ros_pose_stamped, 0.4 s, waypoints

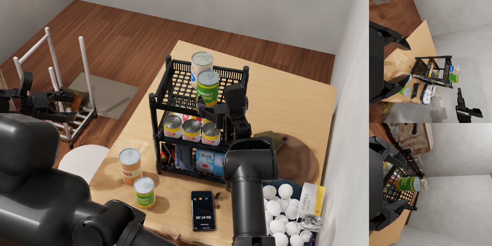R 527 -327 462, 81 56 -17, 57 -82 0, 94. L 459 141 305, 56 -75 -35, -80 -60 0, 76. Camera -389 -563 1337, 64 23 -73, 34 -94 0
right_pose: {position: {x: 0.5271, y: -0.3274, z: 0.4622}, orientation: {x: -0.730, y: -0.230, z: -0.614, w: 0.192}}
right_gripper: {position: 0.0937}
left_pose: {position: {x: 0.4587, y: 0.1409, z: 0.3053}, orientation: {x: 0.735, y: -0.366, z: 0.510, w: 0.255}}
left_gripper: {position: 0.0762}

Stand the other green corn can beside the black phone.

right_pose: {position: {x: 0.5941, y: -0.2823, z: 0.4361}, orientation: {x: -0.730, y: -0.230, z: -0.614, w: 0.192}}
right_gripper: {position: 0.0861}
left_pose: {position: {x: 0.4587, y: 0.1409, z: 0.3052}, orientation: {x: 0.736, y: -0.366, z: 0.510, w: 0.255}}
left_gripper: {position: 0.0764}
